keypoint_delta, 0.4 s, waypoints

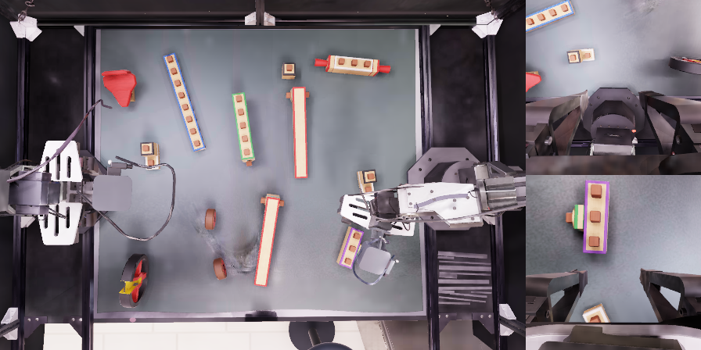R 222 752 -71, -10 96 -26, -96 -2 29, 52. L -285 578 -4, 3 100 -1, 0 -1 -100, 54. Camera 846, 1 100 4, 100 -1 0

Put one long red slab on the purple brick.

R462494518517510547505507537 L508506501493500496492500505
